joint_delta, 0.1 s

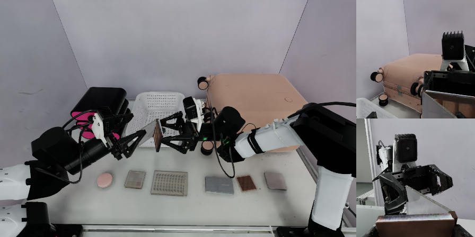R joints 51 109 56 74 -50 17, 197 46 308, -22 95 24, 97 23 -1, 67. L joints -55 55 22 43 -1 5, 198 122 332, 57 -80 19, -80 -59 -9, 67. Camera -166 0 682, 75 1 -67, 1 -100 0

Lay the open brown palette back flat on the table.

R500503503504490503486 L588496487471644477485
